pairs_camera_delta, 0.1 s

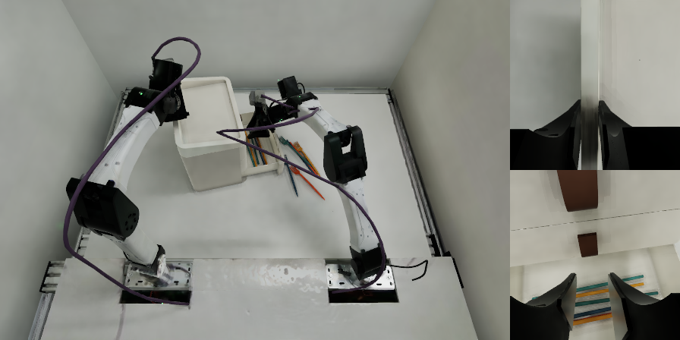R -17 -139 1053, -92 28 27, -11 -85 51, 32. L -240 -170 890, -18 -25 95, 97 -21 13, 15. Camera 950, 0 -50 -87

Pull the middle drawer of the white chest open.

R: position x=-2 y=+0 z=-10 rotation rx=-0.6 ry=-2.3 rz=-0.5 grip=+1 | L: position x=+0 y=+2 z=+6 rotation rx=-1.3 ry=+0.1 rz=-0.2 grip=-15
